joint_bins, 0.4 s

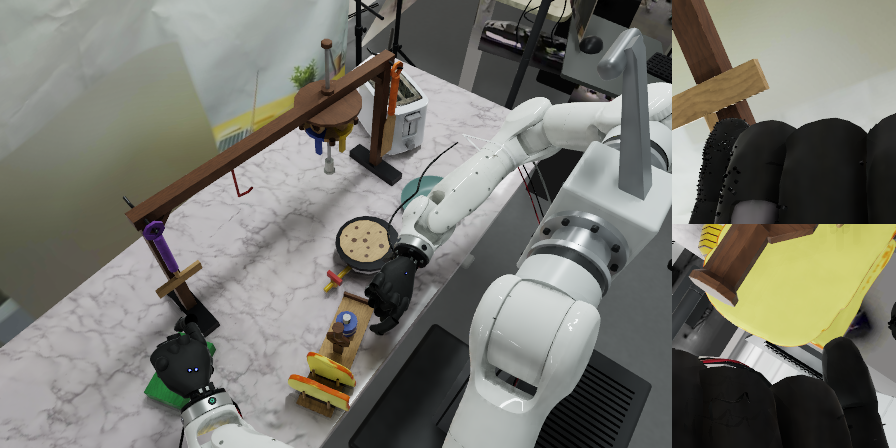R joints -46 -62 -2 -97 -83 -12 -24, 233 165 125, -29 48 -83, -4 -87 -49, 24, tips 19 -138 207, 31 -155 193, 12 -122 113, 25 -126 115, 25 -115 98. L joints 106 -33 -97 -79 65 -22 37, 474 449 199, 47 -42 -78, 85 -3 53, 48, tips -25 137 196, -14 190 200, -8 130 109, -4 126 98, 9 126 85. Camera 41 551 1052, 36 -46 -81, -79 -61 0

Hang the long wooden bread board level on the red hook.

110 127 145 148 167 107 111 78 128 128 128 128 128 128 128 128 128 128 128 128 128 128 128 128 128 128 128 128 128 128 130 128 128 128 128 128 128 128 128 128 128 128 128 128 128 128
